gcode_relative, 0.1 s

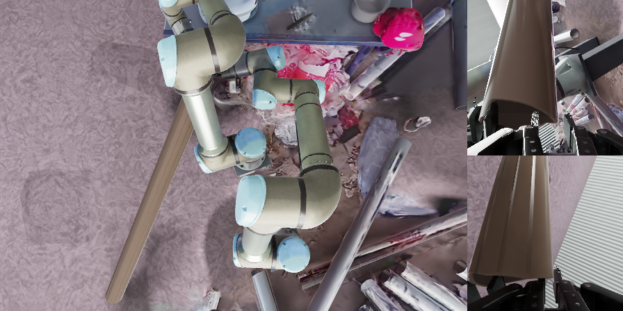R -106 506 726, -83 34 -44, -52 -16 84, 12. L -65 526 664, 16 -96 -24, 44 28 -85, 32. Camera -139 11 1661, 6 17 -98, 94 -34 0

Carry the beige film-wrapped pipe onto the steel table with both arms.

T1 G91 G1 X0.0 Y0.0 Z0.0 A0.0 B0.0 C0.0 S0.0
T2 G91 G1 X-1.3 Y9.4 Z2.2 A0.0 B0.0 C0.0 S32.5
